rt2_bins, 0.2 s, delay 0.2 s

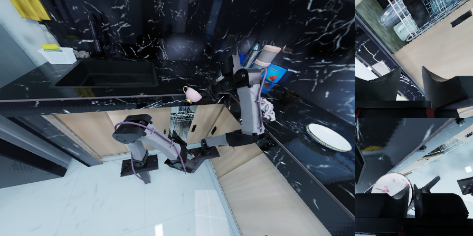R 172 -147 18, 65 26 -71, -42 -66 -63, 9. L 83 15 -199, 91 -32 -25, -3 56 -83, 44. Camera -260 122 335, 65 -23 -72, -22 -97 11

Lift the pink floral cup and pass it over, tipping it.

0 117 129 95 141 158 116 255 135 125 122 123 130 129 100
